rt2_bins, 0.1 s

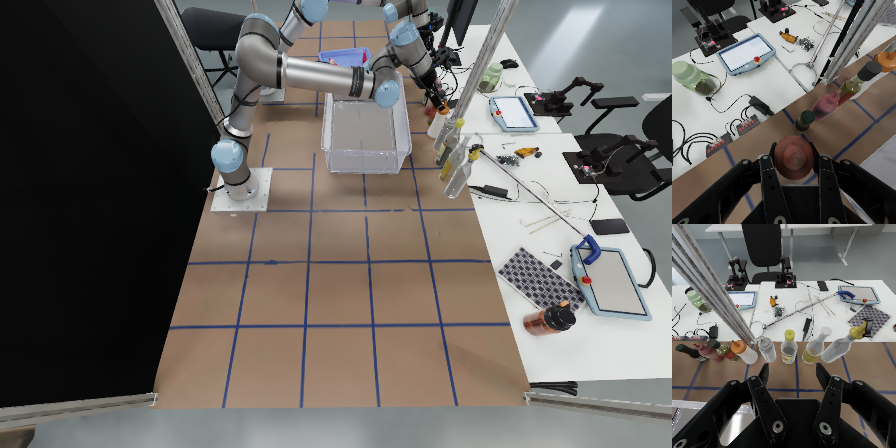R 823 -212 332, 64 0 -77, 1 -100 0, 75. L 904 306 194, 38 -27 -88, -58 -82 0, 50. Camera 436 -1116 995, -1 49 -87, 100 0 -1

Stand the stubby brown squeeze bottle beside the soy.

0 128 128 128 128 128 128 36 132 128 116 128 128 127 227
